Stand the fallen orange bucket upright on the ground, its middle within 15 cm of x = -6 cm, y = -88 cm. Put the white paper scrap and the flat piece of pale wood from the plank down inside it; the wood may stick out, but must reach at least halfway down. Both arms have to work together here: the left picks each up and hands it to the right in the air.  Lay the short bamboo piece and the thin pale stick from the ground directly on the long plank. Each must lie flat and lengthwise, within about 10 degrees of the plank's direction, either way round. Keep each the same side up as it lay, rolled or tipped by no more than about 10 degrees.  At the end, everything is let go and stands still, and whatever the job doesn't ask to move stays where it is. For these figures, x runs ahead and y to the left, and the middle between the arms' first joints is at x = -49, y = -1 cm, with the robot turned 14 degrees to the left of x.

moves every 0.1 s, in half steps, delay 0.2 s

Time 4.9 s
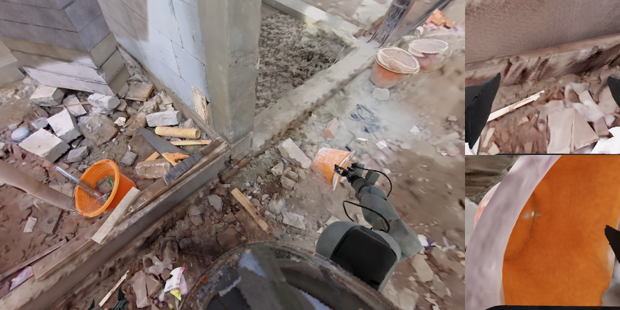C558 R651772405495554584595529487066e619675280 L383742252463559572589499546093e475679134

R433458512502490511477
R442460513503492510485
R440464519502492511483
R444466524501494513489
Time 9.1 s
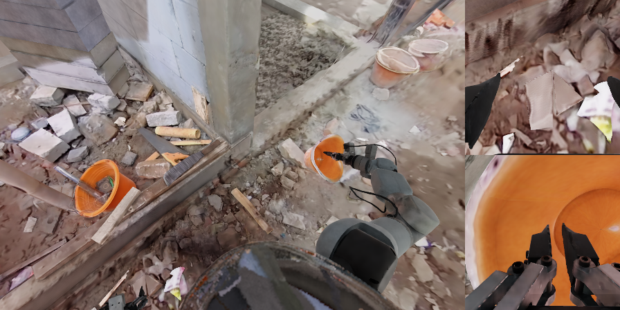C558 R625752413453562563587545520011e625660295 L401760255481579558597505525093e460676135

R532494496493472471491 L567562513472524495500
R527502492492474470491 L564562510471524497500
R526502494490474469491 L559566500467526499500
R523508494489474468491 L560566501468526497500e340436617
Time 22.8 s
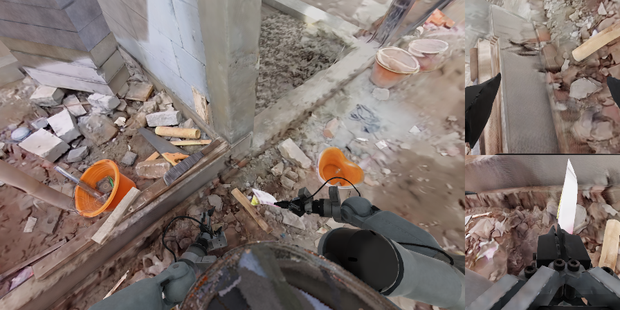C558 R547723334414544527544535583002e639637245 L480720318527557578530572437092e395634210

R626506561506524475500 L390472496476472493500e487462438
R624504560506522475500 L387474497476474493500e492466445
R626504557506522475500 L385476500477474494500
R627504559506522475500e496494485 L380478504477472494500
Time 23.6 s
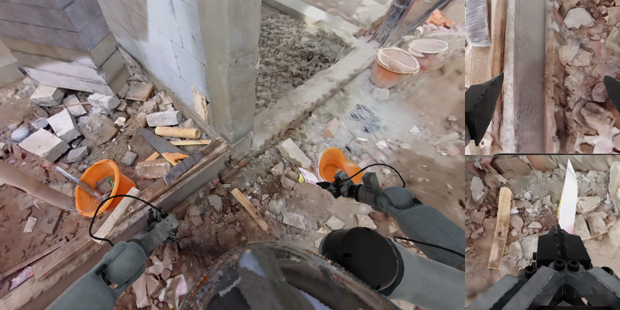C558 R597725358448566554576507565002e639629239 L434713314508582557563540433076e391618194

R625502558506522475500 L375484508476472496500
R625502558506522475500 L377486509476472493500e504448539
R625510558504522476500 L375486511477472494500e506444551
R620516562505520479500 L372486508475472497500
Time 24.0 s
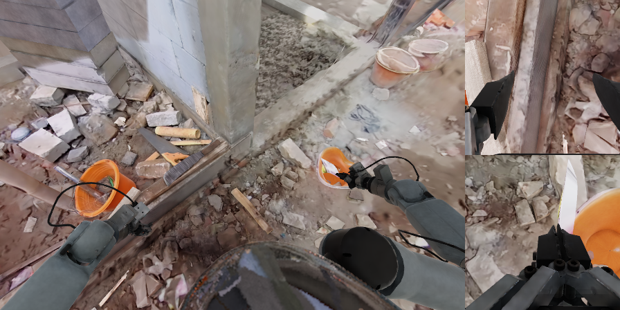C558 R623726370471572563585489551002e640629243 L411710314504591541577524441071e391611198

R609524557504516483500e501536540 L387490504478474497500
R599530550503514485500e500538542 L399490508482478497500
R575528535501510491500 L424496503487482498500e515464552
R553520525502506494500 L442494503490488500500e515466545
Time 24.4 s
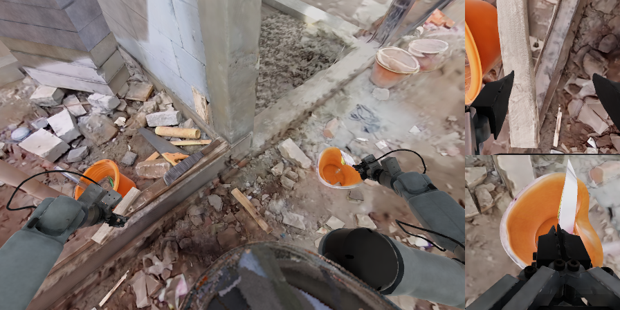C558 R645729381488572568588476541002e641633249 L390708315502597526587512452071e393602208

R529512511 L468496500494494501500
R512508501 L486498502
R503504500
hold
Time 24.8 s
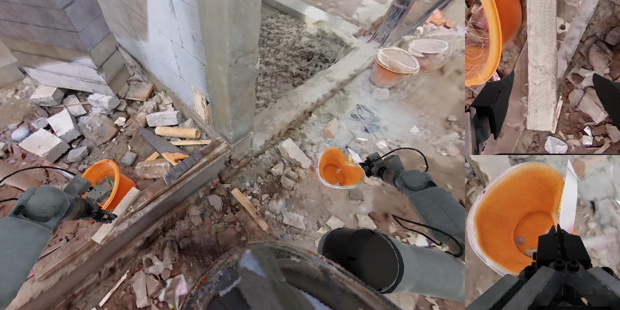C558 R652732385492572569588473538002e641636254 L383707315500598522590509457071e395599214

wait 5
R494532501496500499500 L497530508500502500494
R492562501492498497500 L495558518500504500494
R495588521482494495500 L496576519498504499495
R505598542476492493500 L492578521e513530551
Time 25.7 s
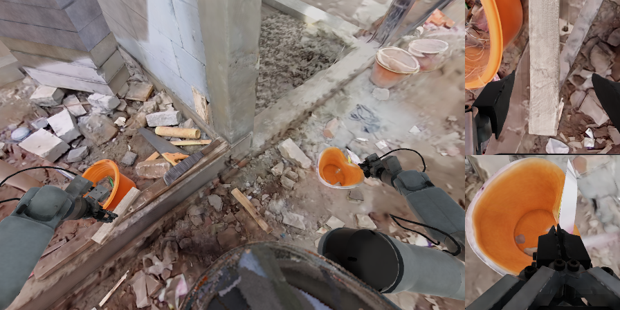C558 R651738385492574567588473540002e640638260 L383713317501598522589509456066e396601218

R508596555474492492500 L491564516e513518544
R512602545471494492500 L491548509
R514598539471494492500 L493528507
R514590539471494492500 L498520506
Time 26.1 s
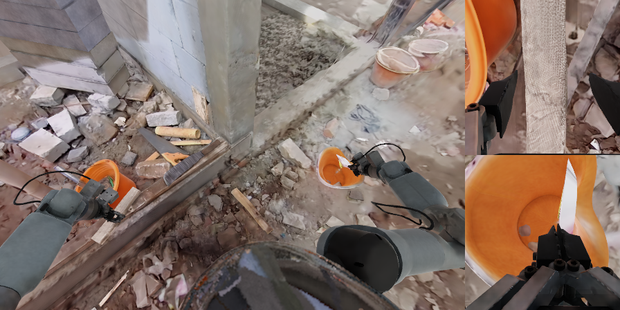C558 R650759394491585552584478550002e636645281 L382727321501598522589509455065e397607225

R515566528480496493500 L499508504
R515542520491500496500 Le509480516
R509532504 L499500502502502501460e510474517
R503526500 L496498499500502503460
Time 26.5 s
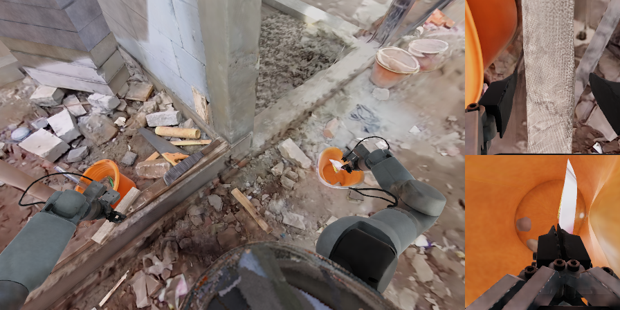C558 R651773400493592538580482557002e627653301 L382730321502598522589508455065e398608227

R501516496 L500498497500500500460
R500508497 L503498500500500500460
L503500500500500500460
R500502497 L503500500500500500460
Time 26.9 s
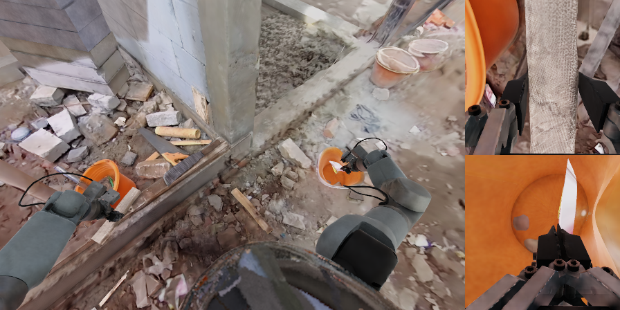C558 R652776401494592538581482556002e623656304 L381729321501598522589510455043e399605229

R498502496
R498502496
R498502496
R497502498
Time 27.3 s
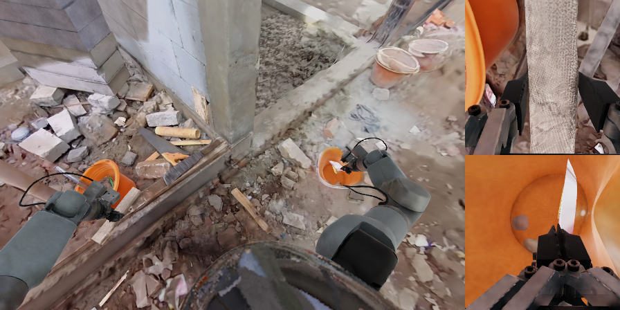C558 R652776401494592538581482556002e623656304 L381729321500598522589510455043e399605229

R496502499
R496502499
R496502499
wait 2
R498502499499500502516 L500490500
R498500499499500502516 L500480500
R504470488498500499512 L496464502
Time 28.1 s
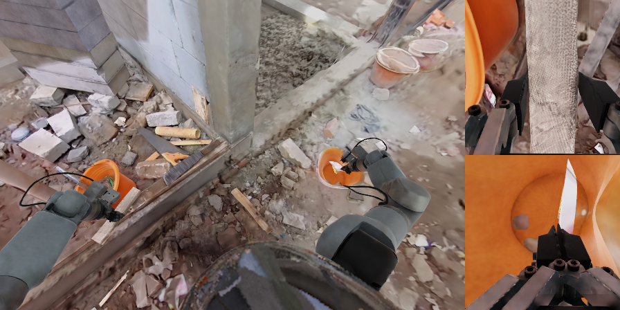C558 R651776401493592538581483557008e625654303 L382729321501598522589509455043e399604229

R506442475498500499505 L493456503e507460500
R504406466 L514452500506504502490e503450485
R495386458 L534452497512512504490
R455402446501492508540 L569470492519518504490
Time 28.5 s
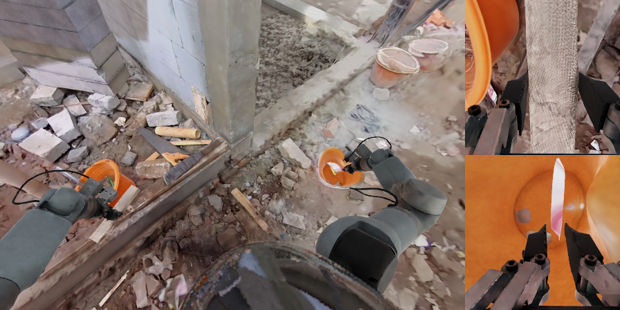C558 R653766396494593537582483555016e631647296 L383721321500597523588511454043e399599226

R411424443502488518540 L586488489524520504490
R387450435500486524534 L604496487525524503490
R378462441502486526515 L601494488527524504490
R375466442503488527505 L601492488527522504490
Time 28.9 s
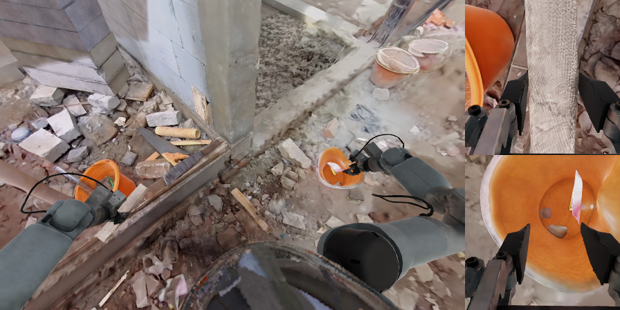C558 R637749383480591537579493561057e641632280 L400717320501591541580524445043e396595214

R376466440502488528500 L601492488525522503490
R376466440501486527500 L600496489527522504490
R375466442502486526500 L597502490527522504490
R376466440503488527500 L597510490525524503490
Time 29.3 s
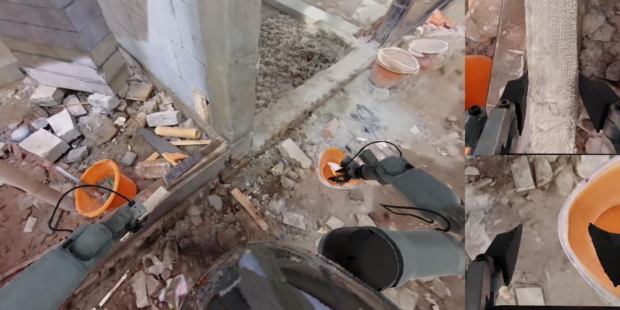C558 R615744372462585536575506566060e642631269 L416715319505582557570537440043e394597207

R377466439501488527500 L593510496527524504490
R377468439501488527500 L589514501527522507490e491552499
R377468439502486526500e493520454 L588518503527522504490e492560504
R378470434501486527500e490524454 L586520509528522502490
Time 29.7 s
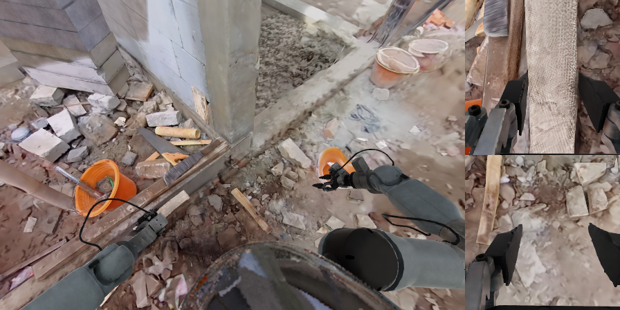C558 R591737360444576533567518572060e642632259 L435716319512570570557553437043e393604206

R376466440502488528500 L581522513528522505490
R377466439501488527500 L582532516525522506490
R375466437501488527500 L575536518525520506490
R375466437502488528500 L572536523528522505490e514582536
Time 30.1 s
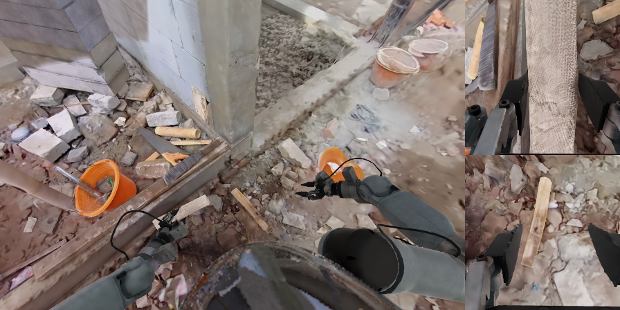C558 R564730346426562527554530579060e640637251 L456721322524553581544569442043e393618212

R377466436501488527500 L572540523528522505490e518586534
R378466437501488527500 L562536526525518506490
R377464439502488528500 L562532526525518506490
R389470442500488524500 L550528523521516505490
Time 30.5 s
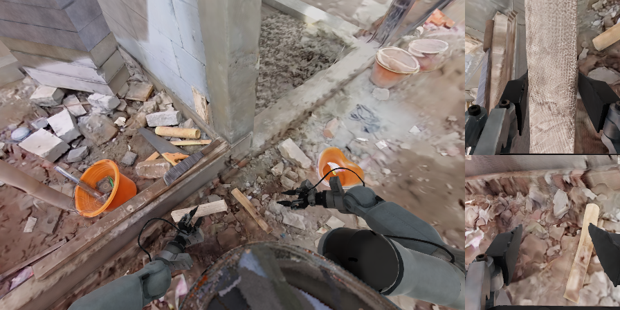C558 R539723334414546521541538583060e638642248 L472727327536537585532581451043e397632220

R399472446500490522500 L540528516517514504490
R424478462501492516500e484534491 L527518514514510505490e518540513
R445484471501494513500 L521516512510506502490e514534508
R472492488500498507500 L509506509
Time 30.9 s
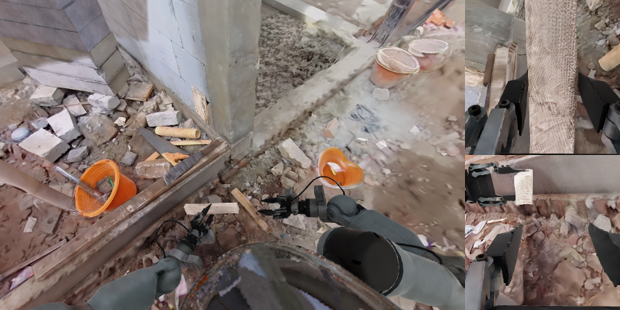C558 R523719325407534516530543585060e636648247 L480732329543530585526586457043e401640226

R490498493 L503498507
L499496504
L499496504
L499496504
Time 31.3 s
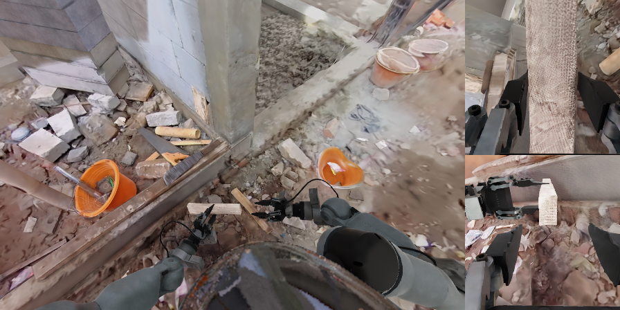C558 R519718323406532515528544586060e634651246 L481733330543528586526587459043e402643227

L499496504
L499496504
L500496503
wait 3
R473510501
R444522500
R425524499502498501486
R418526502502498501486
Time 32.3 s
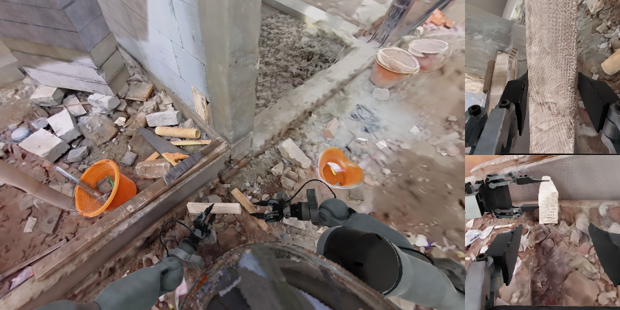C558 R514720323407532515529543585060e633654248 L481732330543527586526588459043e402643227

R433522505499500502489
R448516508
R474512506500500500460
R493504503500500500460
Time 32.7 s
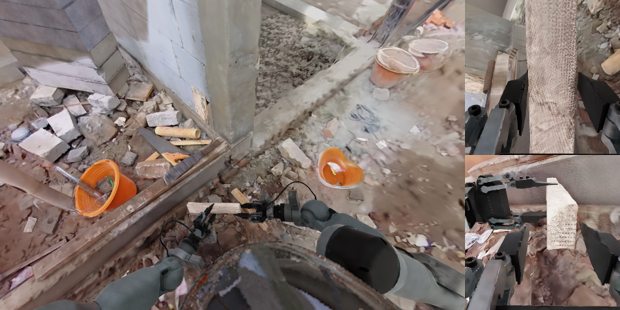C558 R500724324406531515528543586046e629663252 L481732330543527586526588459043e402643227

R502504501498500499466
R500500497500500500479
R500500497500500500479
R500500497499500502479
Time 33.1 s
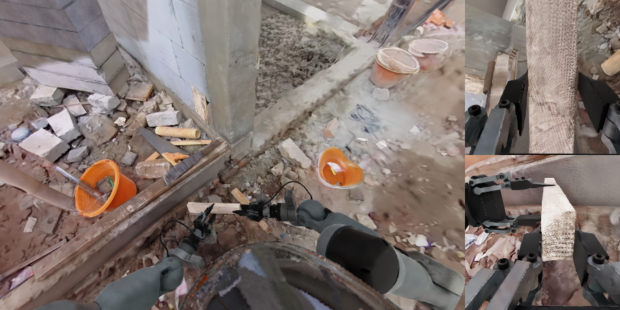C558 R499725325406531516529543586023e627665253 L481732330544527586525588459043e402643227

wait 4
L500500500500500500533
L500500500500500500533
L500502500500500500530
R502498504 L500504497499500502513
R502498504 L500504497
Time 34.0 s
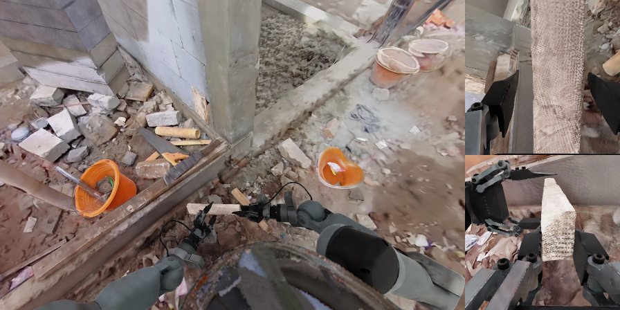C558 R499725324406531515528544586023e627665253 L481732331544527586526588460072e402643227

L502504497
L502504497
L502504497
L489496470
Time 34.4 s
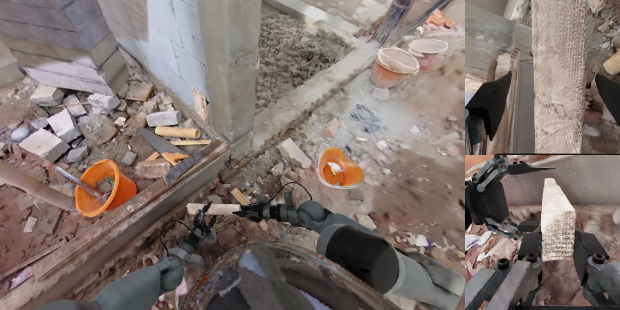C558 R499725324406531515528544586023e627665253 L481732331543527586525588460075e402643226

L476490447
R531490497 L441502427488494499500
R561480494500500497490 L421514421480488498500
R601480509501504488490 L405528424472482498500e469470405
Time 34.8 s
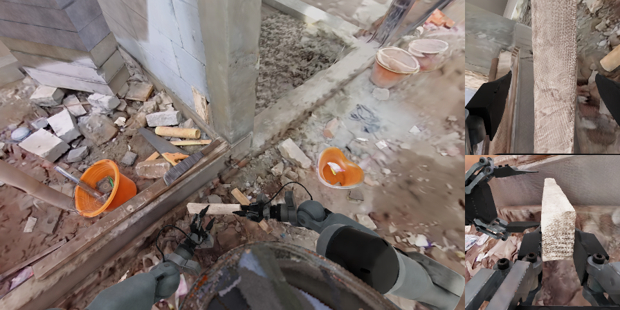C558 R501724324406531515528544586023e629662251 L475731322542530586526587457075e398639219

R622478524503508482490 L404538428471478497500e477476404
R635482538502512477490 L400536433471476497500
R633484540500514476490 L402538434470478498500
R634484542503514475490 L399538435470480498500
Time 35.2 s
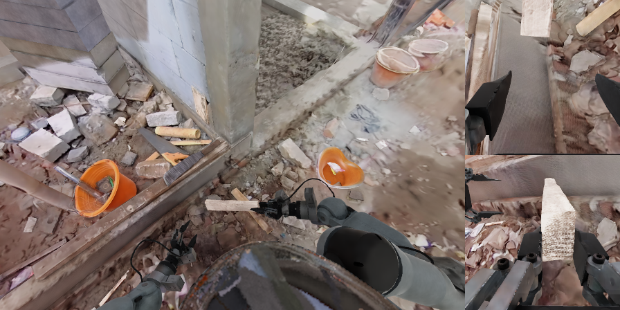C558 R525720328411541520538540584023e635648246 L454739308530547583535576445075e393632202

R635486541503512475490 L399540432470478498500e497476424
R637486542501512474490 L396540432470478498500e501482422
R640486544501514474490 L398540433470478498500
R640486544500516476490 L393538437468478500500
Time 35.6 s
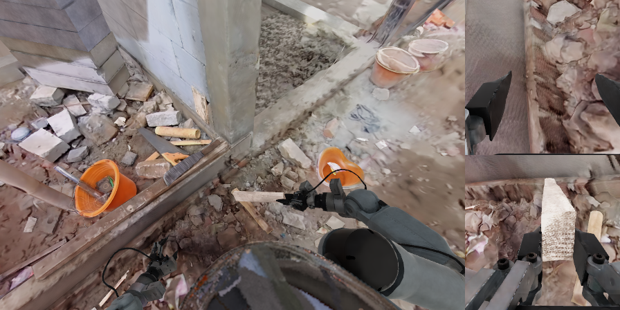C558 R555717337423557529553530579023e638632240 L430749292517567572547559434075e392625189

R640486544500516476490 L390540433468476500500
R642488545501514474490 L392540432470476501500e504494459
R643486544501514474490e502474494 L390542430468478500500e506500463
R643486544501514474490e501478498 L390540433470476498500
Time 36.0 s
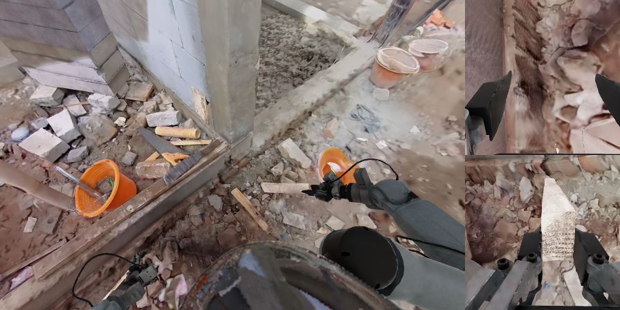C558 R579714345436568536564521574023e639624238 L412756280508580559557545431075e392622182

R642484545503516475490 L388540434470476501500
R643486544501516474490 L387544435470478501500
R643486544500514476490 L388548441470478501500
R644486545500514476490 L391566453470478501470e499538540
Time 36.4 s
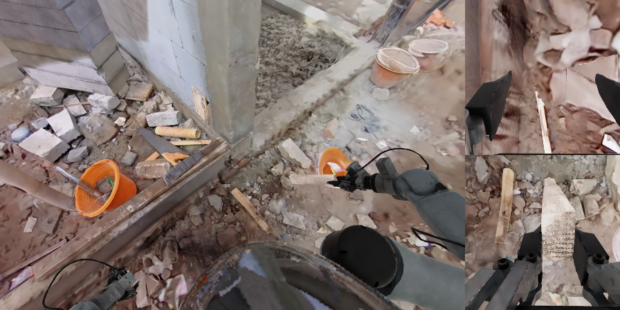C558 R607711354453578542574508567023e640619239 L390765266501592540569528433075e392624181

R646486543501516474490 L396580464470478501470e502558560
R643492546501514474490 L409580480476482500478
R641498550502514477490 L418576489479484502493
R629512553501512481490 L436560490484488501500
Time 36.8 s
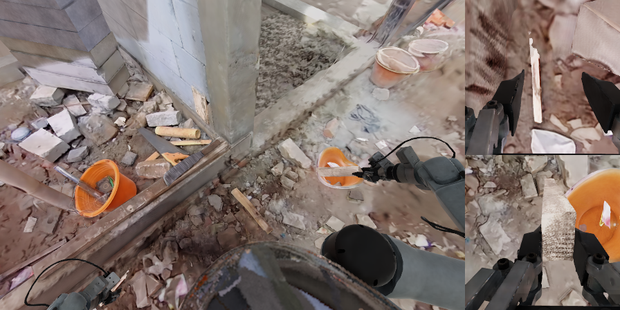C558 R634709363471584546580495560023e642615245 L372779259498598520578514439047e393631191

R617526552500512483490 L451542490489492502500
R586526541500510486490 L469520493493496503500
R562522526500506490490 L488508496
R534512511 L498502496
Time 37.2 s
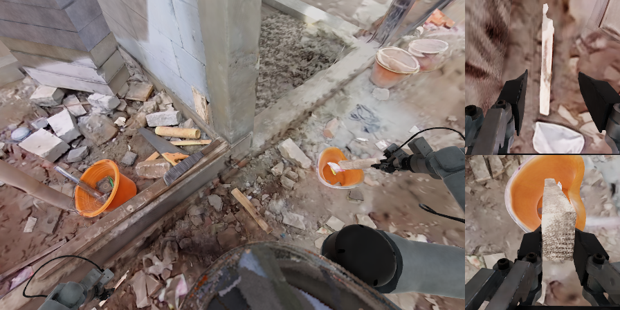C558 R656712373485586548583484554023e643615254 L362789258496599512582510443046e395639202

R515504503e500512503 L501502496
R506502499e500510497 L502502497
R504500501 L502502497
R504500501 L501502496
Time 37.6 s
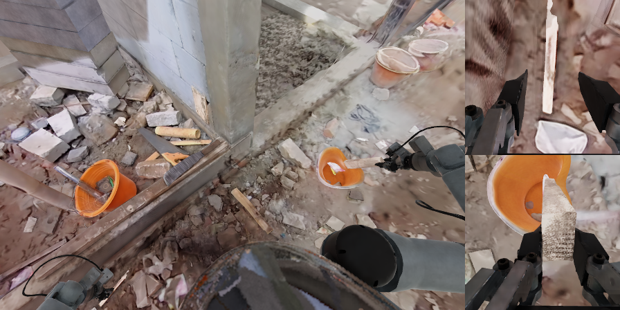C558 R660714374487587548583483554023e644617257 L362789258496599512582510443046e395640202

R504500501 L501502496
R504500501 L502502497
R504500501 L502502497
L501502496
L501502496
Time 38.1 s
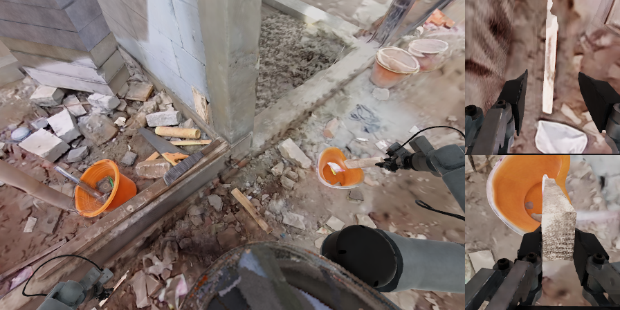C558 R660713374487587548583483553023e644617257 L362789258496599512582510443046e395640202

L502502497
L502502497
L501502496
R500528507495502497490 L512528514500502500485
R498558513489504495490 L525554530500502500485
R495584528480500491490 L530574533500504497489
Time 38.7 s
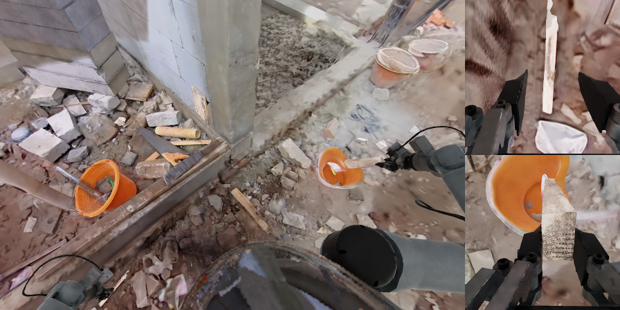C558 R661715375489587547583482552023e644618261 L362790259496599512581510443042e397643205

R503592541473496486490 L515580528
R500596546473494483490 L496564509
R499598540473496483490 L490546500
R495592528475498487490 L483530496
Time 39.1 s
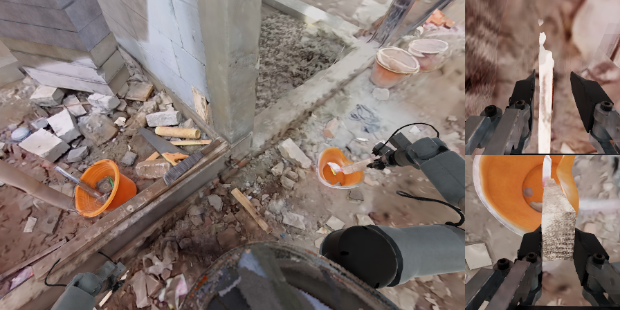C558 R659733383496595532581484557023e642621280 L369805266498599512580509441031e403655213

R494582525479498488490 L492524497
R500560514485500490490 L495512497
R504538508490500493490 L496504495
R507528500495500497490 L498502496500500500469
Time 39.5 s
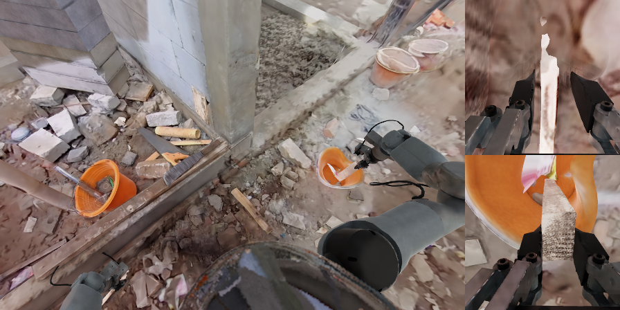C558 R656751389503598517578487561023e635626302 L367810266497599512581509442031e408661217

R507522497 L502502497500500500469
R502512497e495498511 L502502497500500500479
R501504498e496492509 L502502497500500500484
R504500498 L500500497500500500484
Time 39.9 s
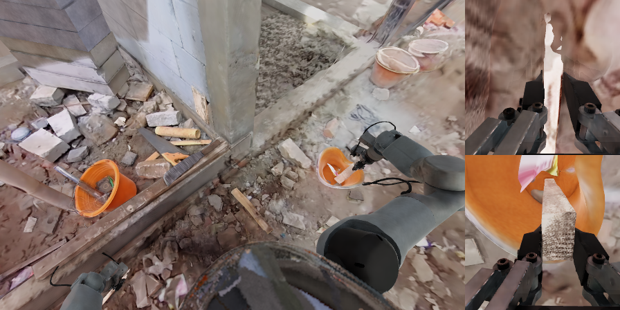C558 R657754389503599516579488560023e633627306 L367810266497599512581510442018e408662217

R503502495 L500500497500500500484
R505502496 L501500496
R504502498 L499500494
R501500498 L499500494
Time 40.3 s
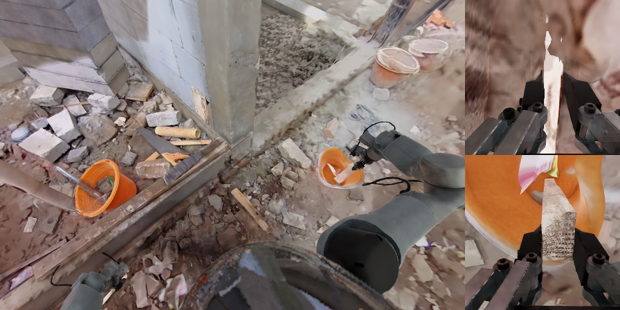C558 R657754389504599516578487561023e632626307 L367810266497599512581510442018e408662217

L496500495
L496500495
L498502496
L501502496
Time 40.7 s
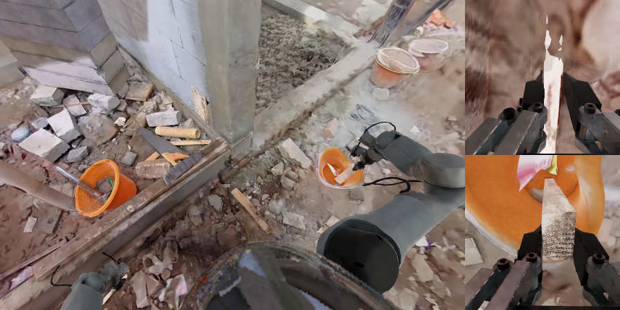C558 R657754389504599516578487561023e632626307 L367810266497599512581510442018e408661217

L501502496
hold
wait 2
R500500500500500500534 L501488496
R500500500500500500534 L500476497
